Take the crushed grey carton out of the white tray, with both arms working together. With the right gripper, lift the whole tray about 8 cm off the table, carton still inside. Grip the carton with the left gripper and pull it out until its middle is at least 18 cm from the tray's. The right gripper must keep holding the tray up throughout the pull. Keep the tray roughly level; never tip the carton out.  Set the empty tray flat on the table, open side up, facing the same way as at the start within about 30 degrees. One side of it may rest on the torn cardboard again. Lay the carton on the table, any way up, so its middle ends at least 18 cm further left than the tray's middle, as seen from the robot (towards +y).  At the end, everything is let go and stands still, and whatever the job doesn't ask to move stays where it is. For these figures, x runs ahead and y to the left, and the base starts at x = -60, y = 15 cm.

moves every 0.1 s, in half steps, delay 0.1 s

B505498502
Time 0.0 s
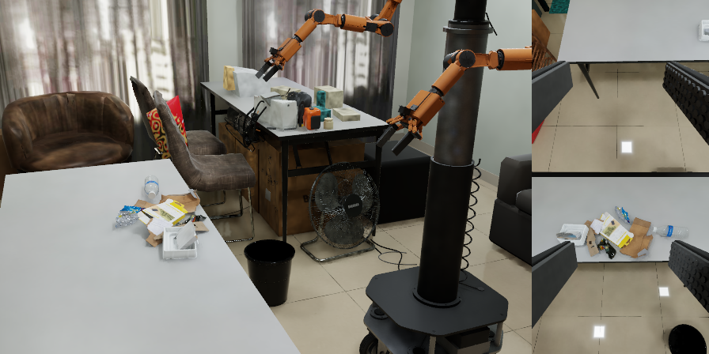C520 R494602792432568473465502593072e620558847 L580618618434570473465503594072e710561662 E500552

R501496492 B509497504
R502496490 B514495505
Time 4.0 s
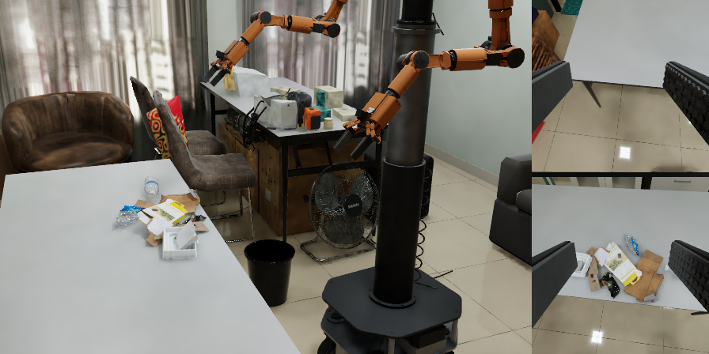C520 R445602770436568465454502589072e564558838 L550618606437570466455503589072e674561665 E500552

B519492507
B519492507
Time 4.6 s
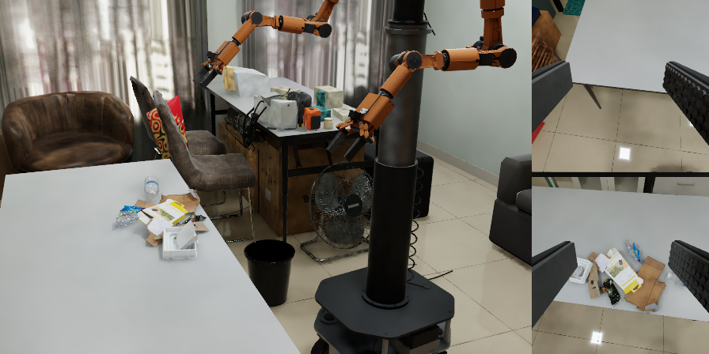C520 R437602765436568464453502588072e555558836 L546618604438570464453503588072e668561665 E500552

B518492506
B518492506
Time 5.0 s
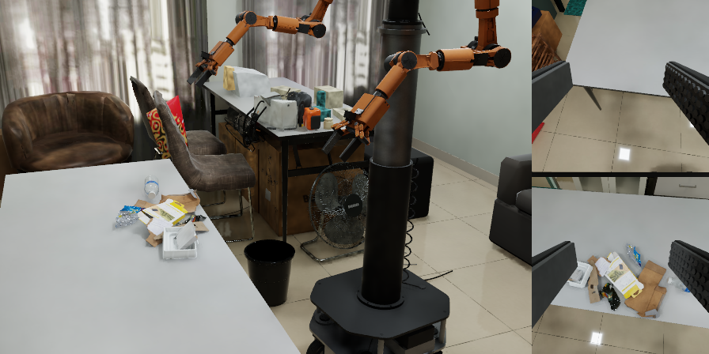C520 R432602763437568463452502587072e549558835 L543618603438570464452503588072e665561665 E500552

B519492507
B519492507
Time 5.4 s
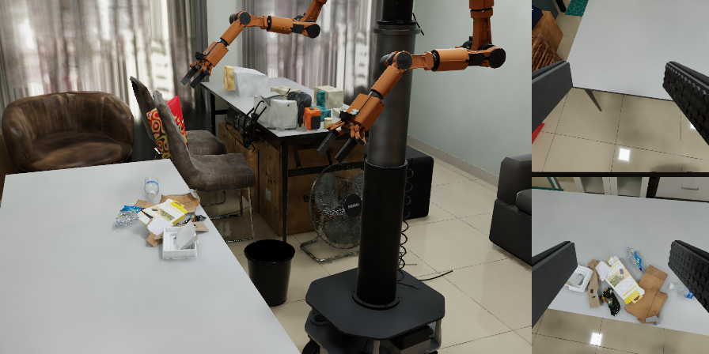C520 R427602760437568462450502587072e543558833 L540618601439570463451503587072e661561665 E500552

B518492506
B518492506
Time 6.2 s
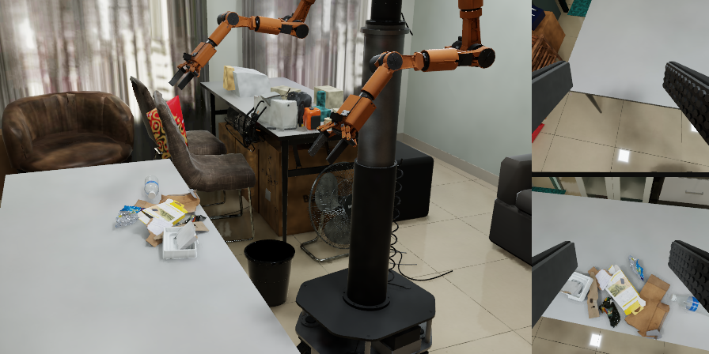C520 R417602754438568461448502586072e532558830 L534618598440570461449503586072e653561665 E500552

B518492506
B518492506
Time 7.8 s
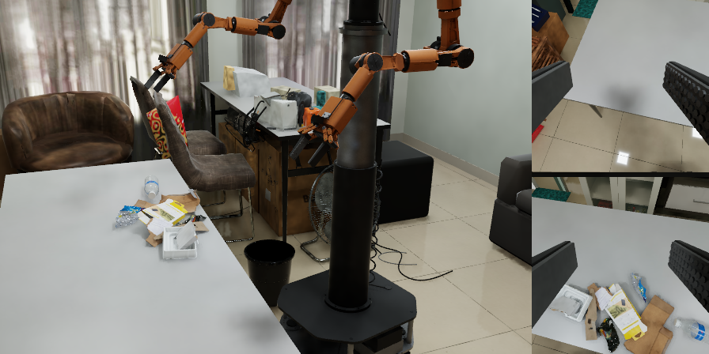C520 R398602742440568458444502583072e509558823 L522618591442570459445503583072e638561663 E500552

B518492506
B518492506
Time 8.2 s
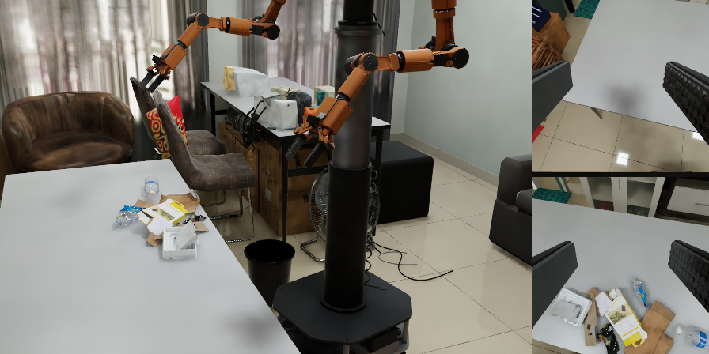C520 R394602738440568457443502582072e503558821 L519618589442570458444503583072e634561663 E500552

B519492507
B519492507
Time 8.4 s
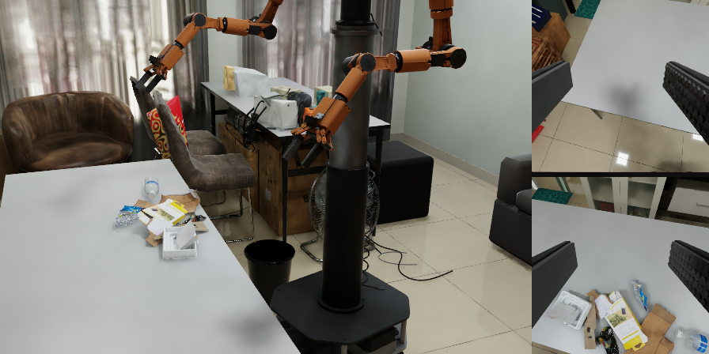C520 R391602737441568457443502582072e500558820 L517618588442570458443503582072e632561663 E500552

B518492506
B518492506
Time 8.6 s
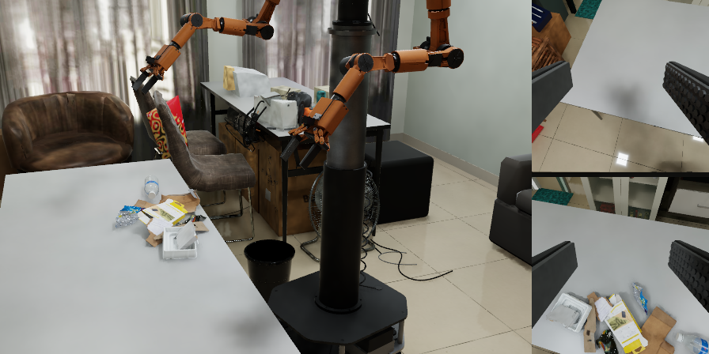C520 R389602735441568456442502582072e497558819 L516618587443570457443503582072e630561663 E500552

B518492506
B518492506
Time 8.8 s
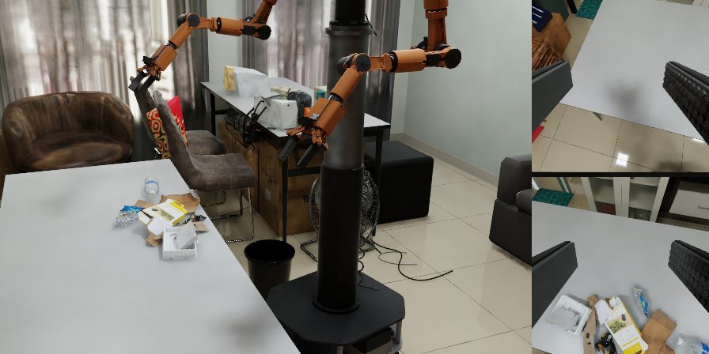C520 R387602733441568456442502581072e495558818 L514618587443570457442503582072e628561662 E500552

B518492507
B518492507
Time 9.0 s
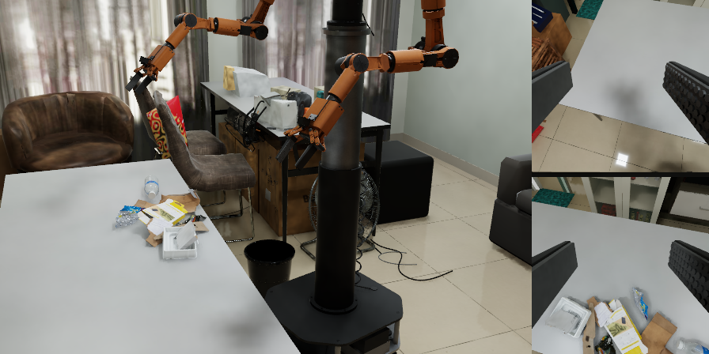C520 R384602732442568456441502581072e492558817 L513618586443570457442503581072e627561662 E500552

B519492506
B514494504
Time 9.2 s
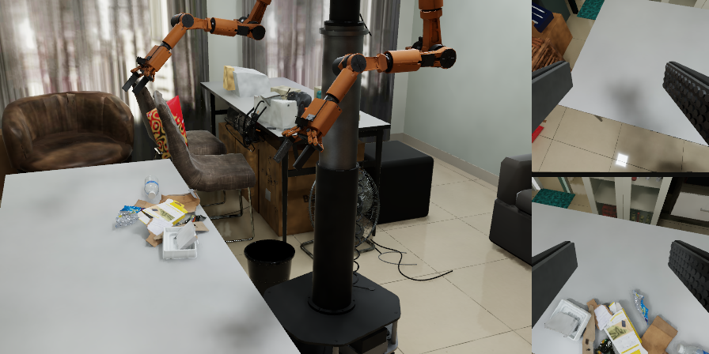C520 R382602730442568455441502581072e489558816 L512618585444570456441503581072e625561662 E500552

B509496503
B505497502
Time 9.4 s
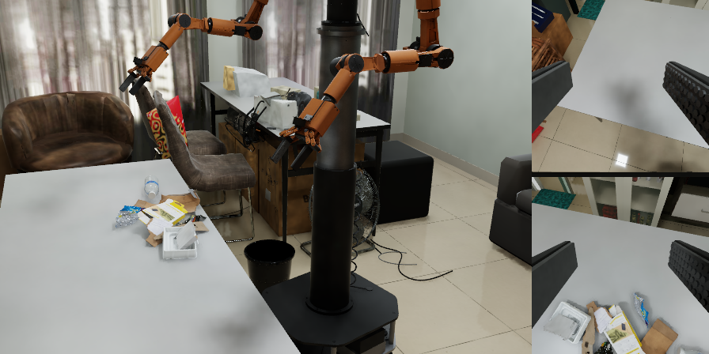C520 R380602729442568455441502580072e487558816 L510618584444570456441503581072e623561662 E500552

hold
hold
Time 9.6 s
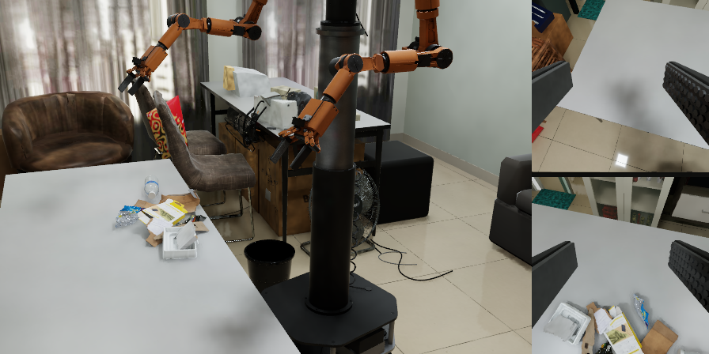C520 R380602728442568455440502580072e487558815 L510618584444570456441503581072e623561662 E500552

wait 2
R504508498501502498500 L496506509503498502500
R508518496502502497500 L490512520506496502500
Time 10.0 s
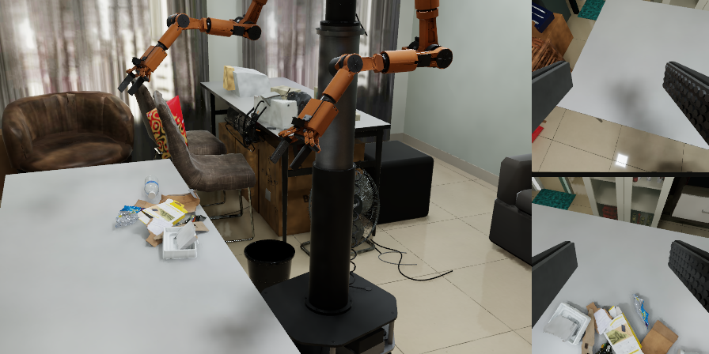C520 R380603728442568456441502581072e487558815 L510618585443570456440502580072e622561663 E500552

R511522496504502495500 L486512522508496503500
R510520497504504495500 L486512522508496503500
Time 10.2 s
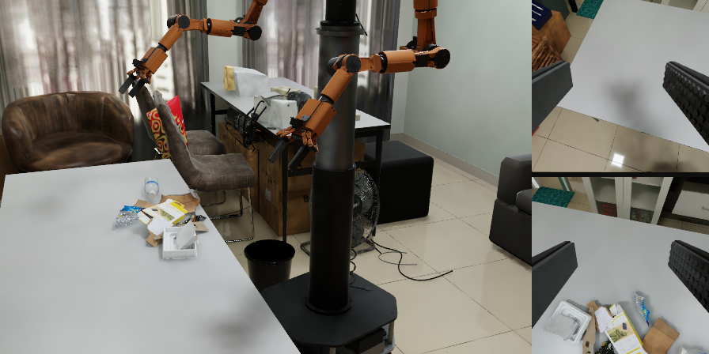C520 R381605728443570457442502581072e487558813 L509620587444571457439500579072e621561664 E500552

R509520494502504497500 L489514522508496503500
R509520494502504497500 L488514523508496503500
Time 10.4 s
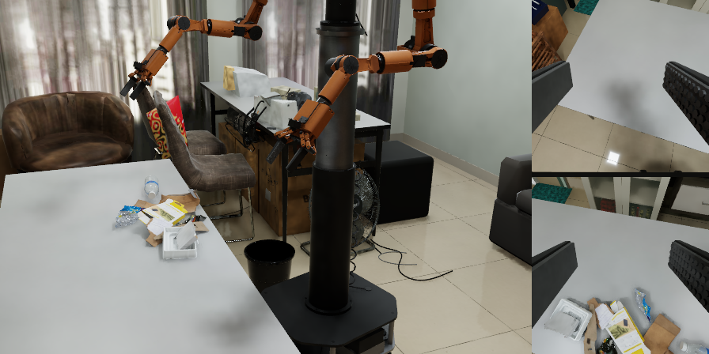C520 R382607728443571459443502582072e488558812 L507621590443571458438497578072e620561666 E500552

R509520494502502494500 L486514522508496503500
R508518493501502496500 L489512519506498505500
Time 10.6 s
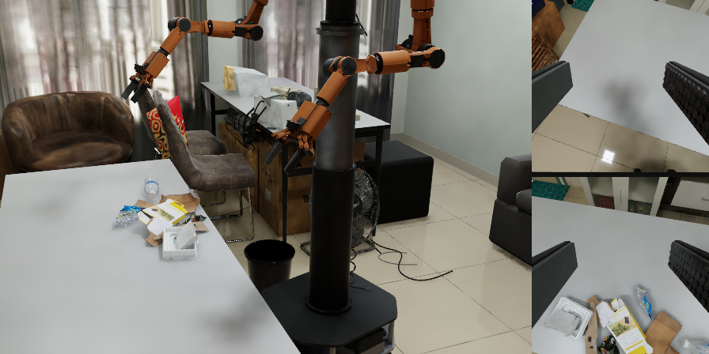C520 R383609727444573460444503583072e488558811 L506623592443572460437494577072e619561667 E500552

R506518495502504497500 L490512520506498505500
R509520494504504495500 L489514522508496503500
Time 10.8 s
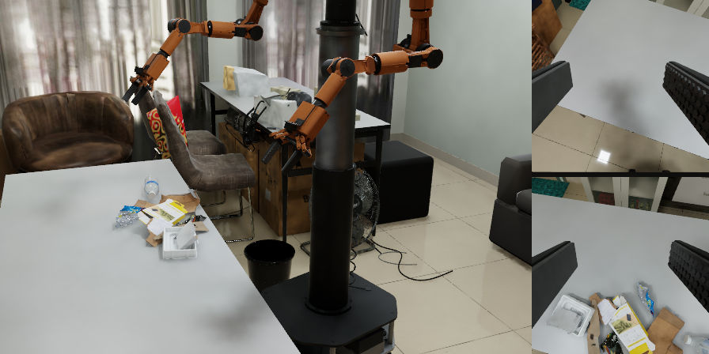C520 R384611727445574461445503584072e488558809 L505623593442571461437491577072e618561669 E500552

R509520494 L488514523508496503500
R509520494502502497500 L486512522508496503500
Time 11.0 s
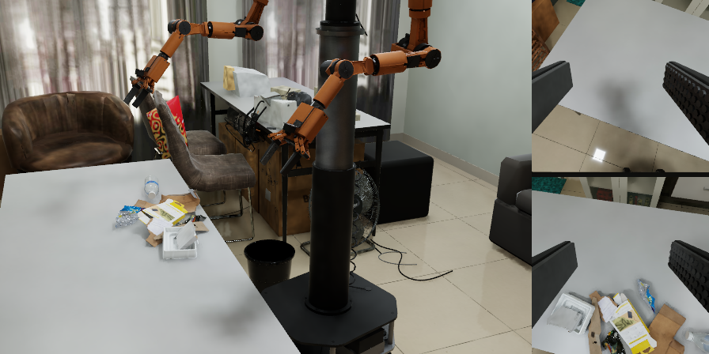C520 R385613726445575462446503584072e489558808 L503625596442572462436488576072e617561670 E500552

R510520497504504495500 L486514522508496503500e497500500
R509520494504504495500 L488514523508496503500e500500497
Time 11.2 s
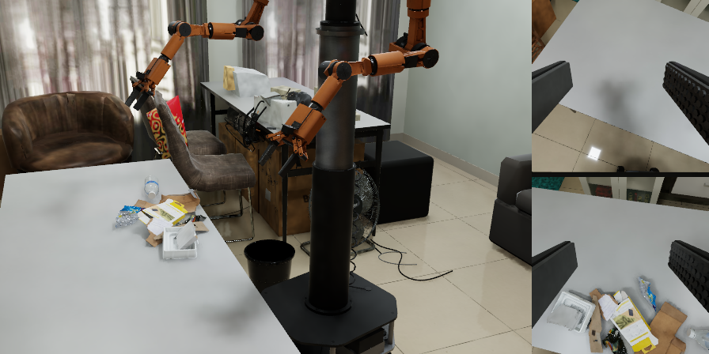C520 R386616726446576464447503585072e489558806 L502627599442572463434484573072e616561671 E500552

R509520494504502495500 L489512522506496502500
R509518494502502497500 L489512519506496502500
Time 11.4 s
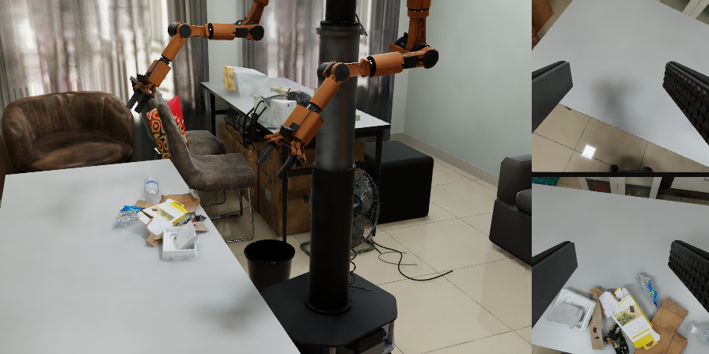C520 R387618725447578465448503585072e489558805 L501628600442573464433483572072e615561672 E500552

R508518496502504497500 L489512519506496505500e500500500
R509520494502504497500 L489512522506496505500e502500497
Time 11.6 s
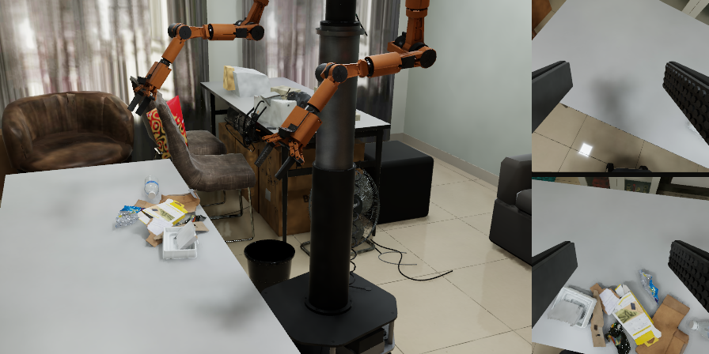C520 R388620725448579467449502586072e490557804 L499629603441573465432479570072e615561672 E500552

R509520494501502496500 L488514523506498502500
R509520494502502494500 L489514522508498503500
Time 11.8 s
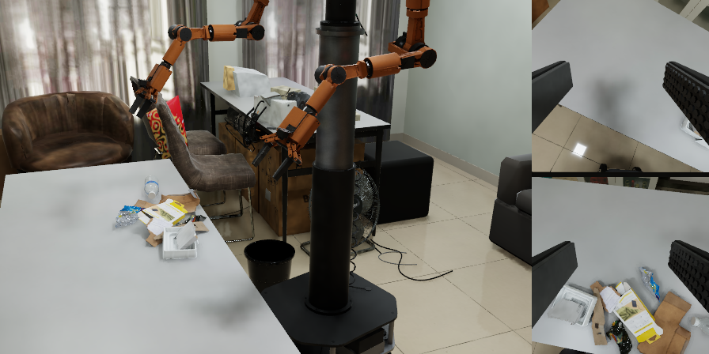C520 R389622724449580468450503586072e490557802 L499631605441573466432478569072e615561672 E500552

R508520496504504495500 L486512522508496503500
R509520494502504497500 L486514522508496503500
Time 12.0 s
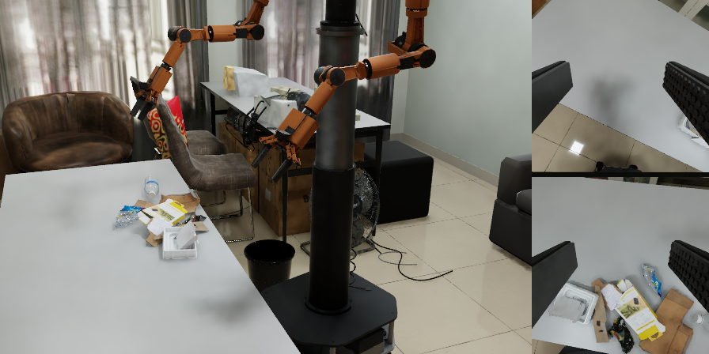C520 R390624724450581469451503587072e490557801 L498632607441573467431475568072e614561674 E500552

R509520494502502497500 L488514523508496503500e501500496
R508518496502502497500 L490512520508496503500e506502489
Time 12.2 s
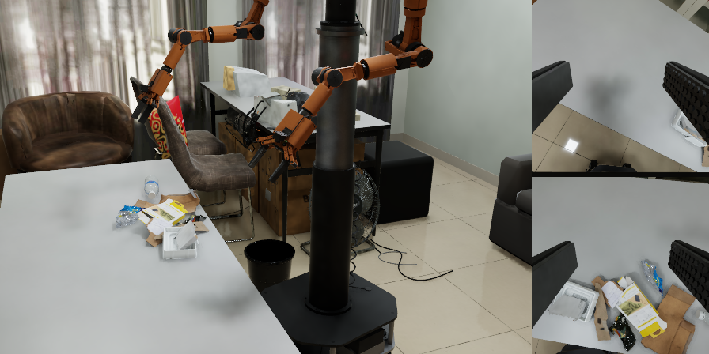C520 R391627723451582471452502588072e490557800 L496634610440574469430471565072e613561674 E500552

R508518496504504495500 L490510517505498504495
R509518494504504495500 L487512521506496505495
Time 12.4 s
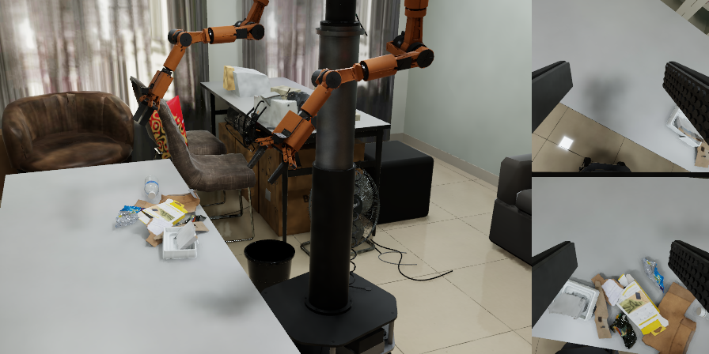C520 R392629723451583472453502588072e490556798 L495635612439573469430469564072e613561674 E500552

R508518493502502497500 L488514523508496503495
R508520496502502497500 L488514523508496503500e498500493
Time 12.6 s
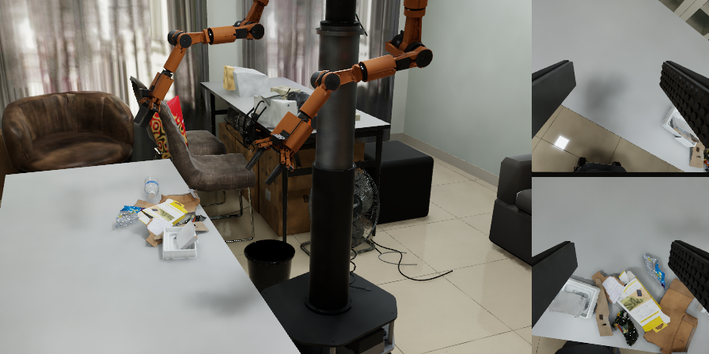C520 R393631722453584474454502589072e489556797 L494636614439574471430467563067e612561674 E500552

R508520496504504495500 L487512521508496503500e501500488
R509520494502504494500 L487514521506498502500
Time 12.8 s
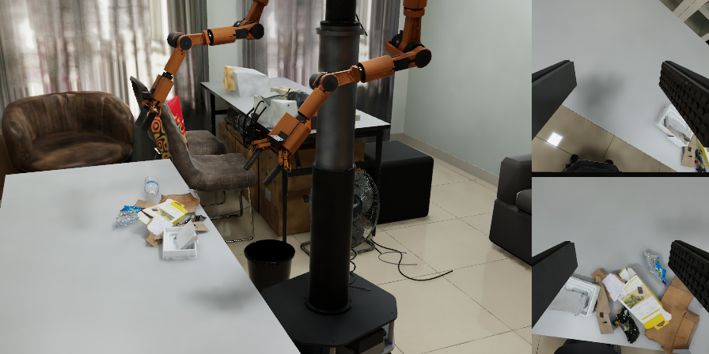C520 R393633722454585475455502589072e489556795 L492638617439574472429464560067e612561674 E500552

R508518493501504496500 L487514521508496503500
R508518496502502497500 L490512520505496504500
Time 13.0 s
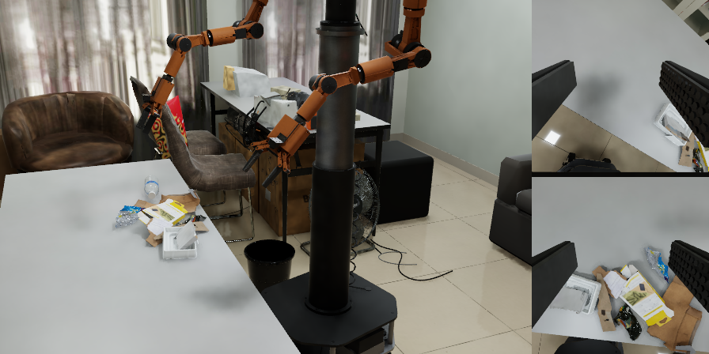C520 R395635721455586476457502590072e489555794 L491639619438574473429462558067e611561675 E500552

R509518494502502497500 L489510519505498504500e499500494
R509518494502504497500 L486512522508498503500e501502486
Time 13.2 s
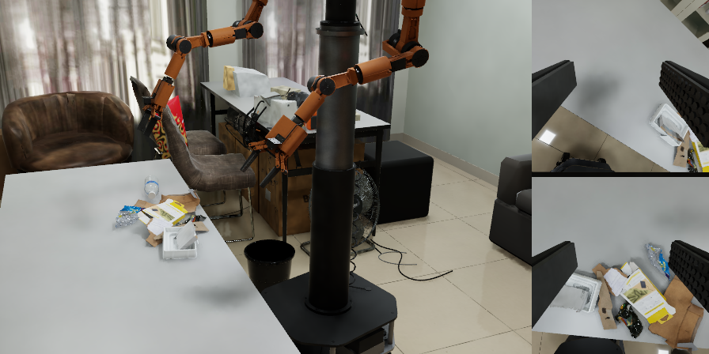C520 R396637721456587478457502590072e488555793 L490640621437573474428459556067e610561675 E500552

R509520494504504495500 L489514522508496503500
R509520494504502495500 L489512522508496503500
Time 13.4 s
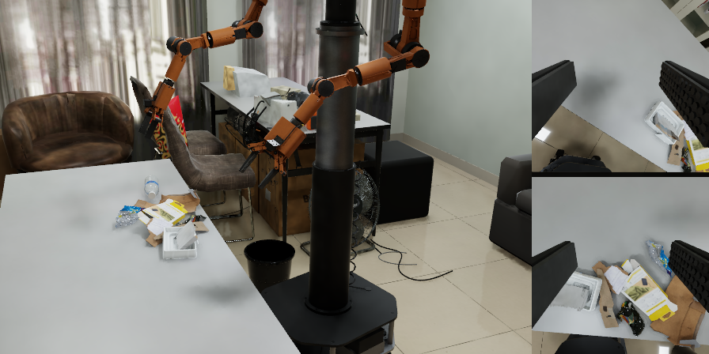C520 R397639721457588479459501591072e488554791 L489642623437574475428457554067e610561675 E500552

R508518493502502497500 L488514523508496503500
R508520496502504497500 L486514522508496503500
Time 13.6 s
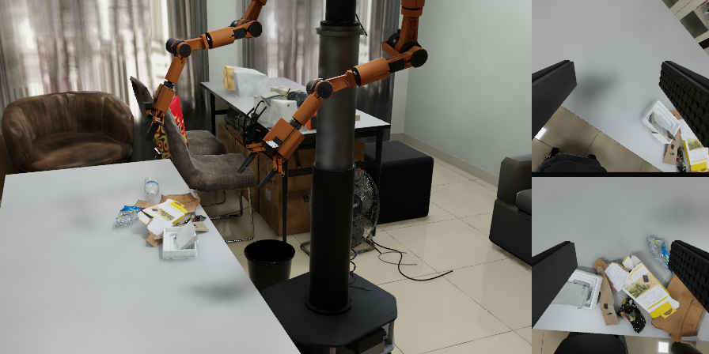C520 R398641720458589481459501591072e487554790 L488643626437574476428455552067e609561676 E500552

R509520494502504497500 L486512522508496503500e498500489
R506516495502502497500 L489510519505496504500e502502484
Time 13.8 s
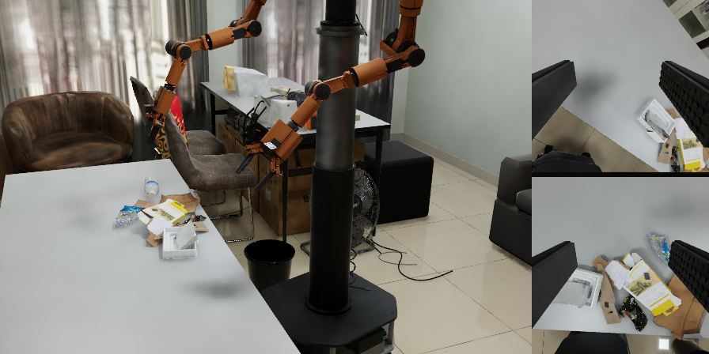C520 R399644720459589482461500592072e487553788 L486644628436573478427451548067e608561676 E500552

R506516495504502495500 L490512517503498502500
R508520496504504495500 L490514520508498503500
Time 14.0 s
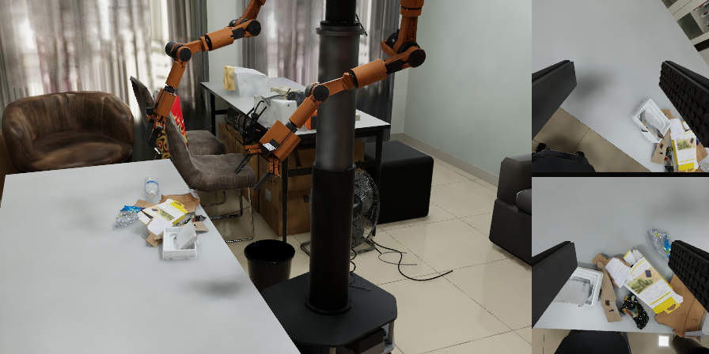C520 R399645719460590484462500592072e486552787 L485646630436573477427451548067e608561675 E500552

R508520493501504496500 L488512523508496503500
R509520494501502496500 L486512522508496503500
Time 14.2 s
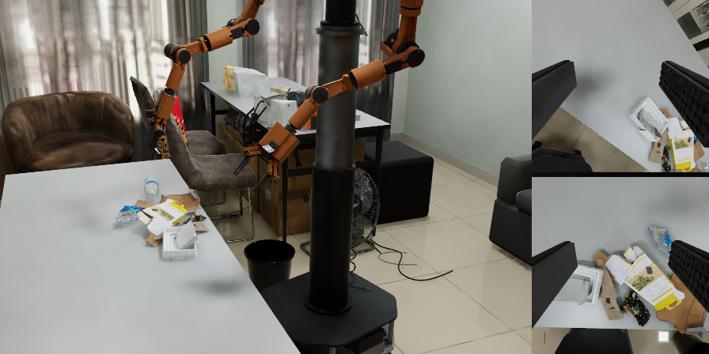C520 R400648719462591485463500593072e484551785 L484648632435573479427449545067e606560676 E500552

R509518494502502497500 L486512522508496503500e492500497
R508518493504504495500 L487514521508496503500e495500494
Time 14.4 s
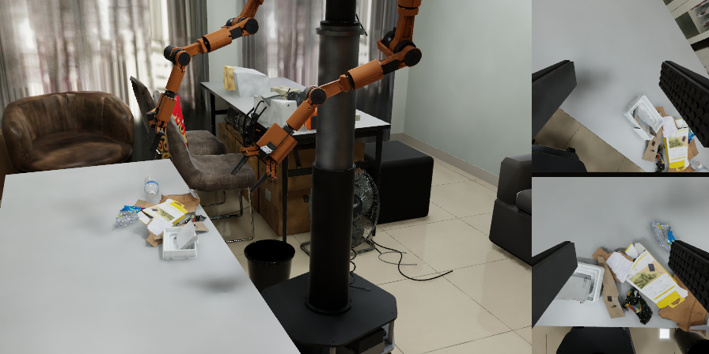C520 R401650718463592486464500593072e483550784 L482648635434573480427446541067e605560677 E500552

R508520493504504495500 L489514522505498504500
R506516495 L489510519506498505500
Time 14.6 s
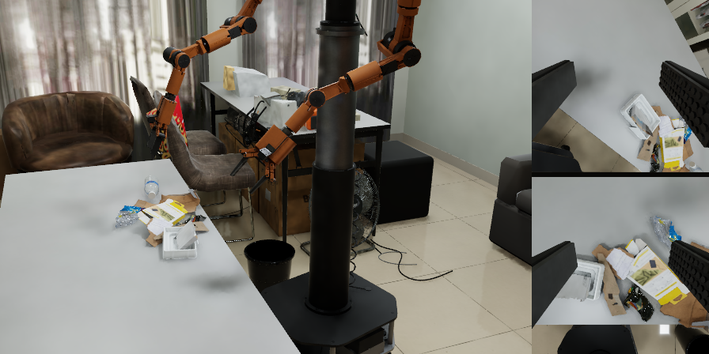C520 R402652718464593488466499594072e482549782 L481650637434572481427444540067e604560677 E500552

R508516496502502497500 L487510521508496503495
R508520496504504495500 L487512521508496503495
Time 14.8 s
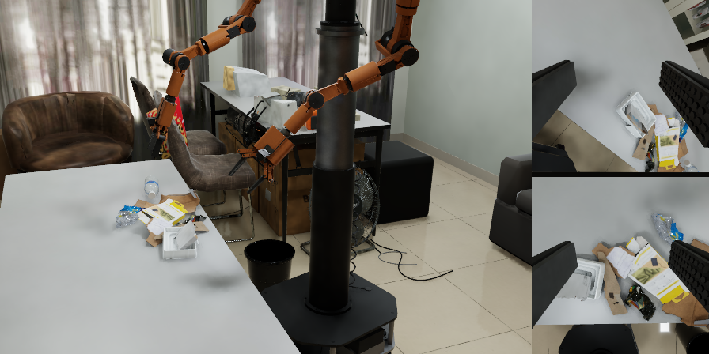C520 R403654718466593489466499594072e481548780 L481652638433572482427442538066e603560678 E500552

R506518492 L487514525508496503500e490498497
R505518494502502497500 L486514522508496503500e491498496
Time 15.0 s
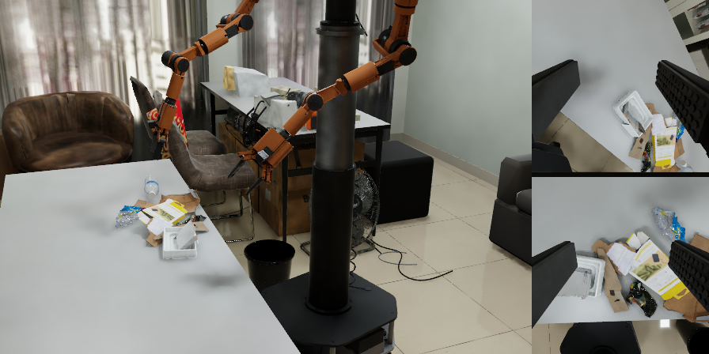C520 R404656717466594490467499595072e479547779 L479653641432572483428440533062e601560678 E500552

R508520496504504495500 L487512521505498504500
R508516493502504497500 L487512521506496505500
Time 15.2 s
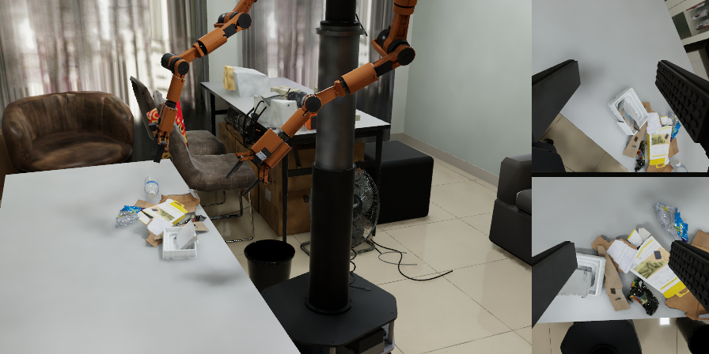C520 R405659717468594492469498595072e477545777 L478654643432571484428439532062e600559679 E500552

R508518493502502497500 L487512525508496503500
R506516495502502497500 L487510521506496502500
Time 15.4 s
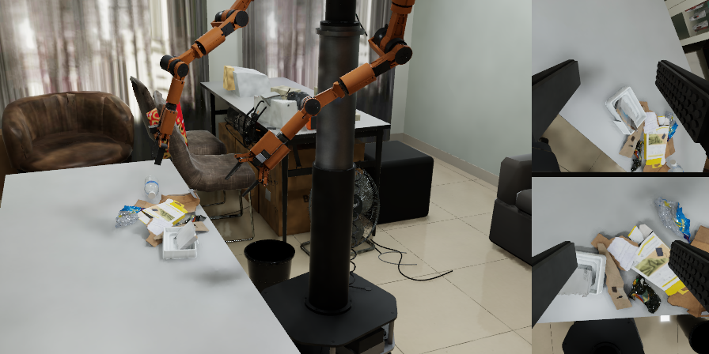C520 R406661716470595493470498595072e474542774 L476656646431571485428437530062e598559680 E500552

R505514494501502496500 L489510519508496503500e486496499
R506518495502502494500 L487512521508496503500e487496498
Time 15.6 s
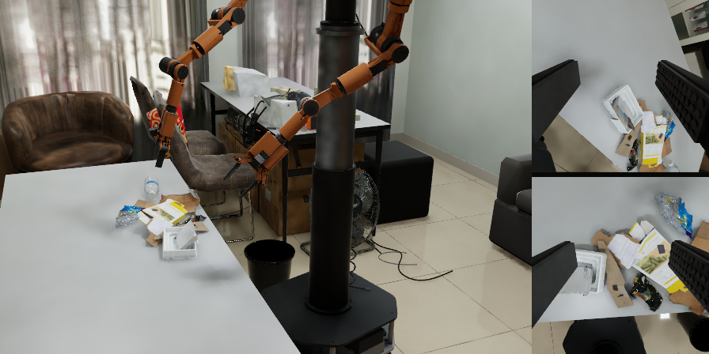C520 R407663716471596494470497595072e470539771 L475657648431571486429435526062e596558681 E500552

R505518494502504497500 L487512521505498504500
R502510491 L487512521506498505500
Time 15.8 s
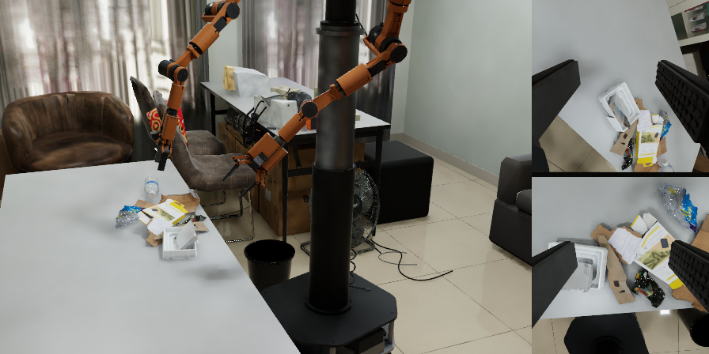C520 R409665715473596495472497596072e466534767 L474658650430570486429434524062e594558681 E500552

R499504494 L489506514
L496500502
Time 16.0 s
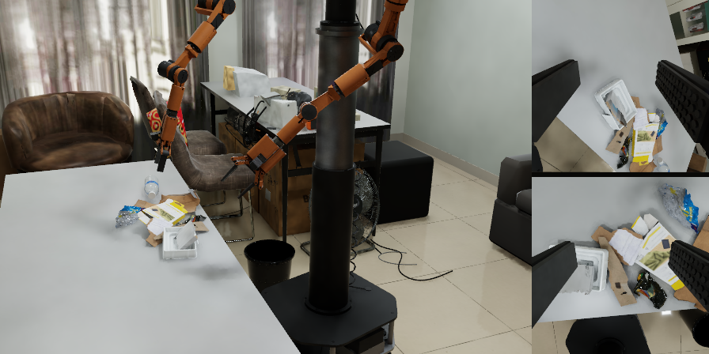C520 R409666715472596494472498596072e465531765 L473660652429570488430433523062e593557682 E500552

Re510504490
hold
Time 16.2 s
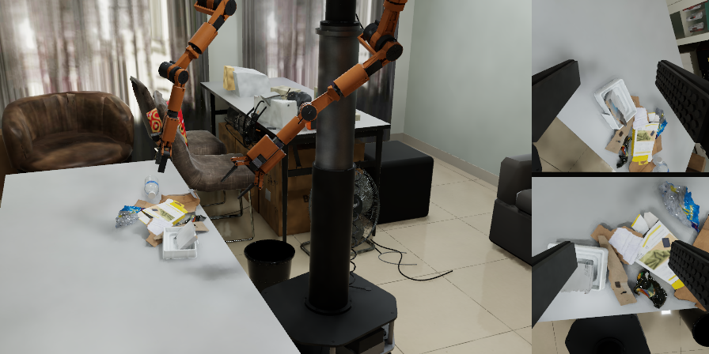C520 R409666715472596495472497596072e465532764 L473659652429570488430433523062e592557682 E500552

hold
hold
